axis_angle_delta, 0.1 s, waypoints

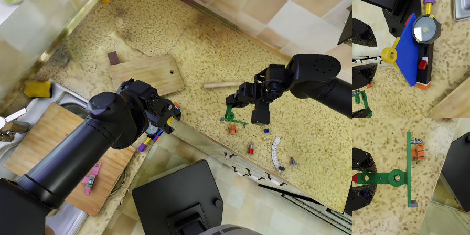R 430 -310 91, 0 12 -99, 52 85 10, 22. L 428 -41 151, -29 -38 -88, 62 -77 12, 30. Camera 363 79 799, 13 -20 -97, -36 -92 14

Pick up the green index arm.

right position: -0.1 2.8 0.4; rotation: -0.33 -0.69 0.64 0.7; gripper: 0.0
left position: -1.3 -0.9 0.2; rotation: -0.57 0.63 0.52 4.1; gripper: 3.0
